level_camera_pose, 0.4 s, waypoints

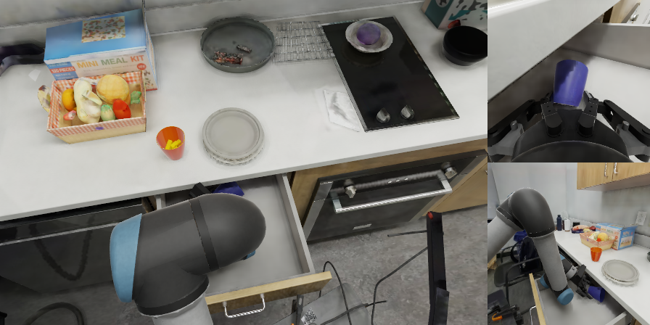R -69 1023 478, 45 64 63, 73 15 -67, 61. Camera 891, 0 86 51, 100 0 0
R483756370545564563573515433061

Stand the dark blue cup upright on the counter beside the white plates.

R483754366549564559568515428021
